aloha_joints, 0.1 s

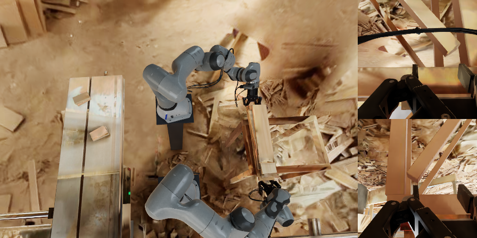R joints 47 -98 138 -59 7 121 125, -620 -316 -232, 0 76 -65, -100 0 0, 56. L joints -43 -95 -137 -74 -5 137 -118, -621 191 -232, 0 -76 -65, 100 -1 0, 56. Camera -33 322 1355, -2 -35 -94, -100 7 0
[-0.742, -1.661, -2.399, -1.291, -0.087, 2.395, -2.058, 0.64, 0.818, -1.717, 2.413, -1.024, 0.122, 2.114, 2.185, 0.64]

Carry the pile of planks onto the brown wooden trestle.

[-0.729, -1.665, -2.402, -1.270, -0.071, 2.379, -2.067, 0.64, 0.766, -1.695, 2.478, -0.986, 0.014, 2.090, 2.225, 0.64]
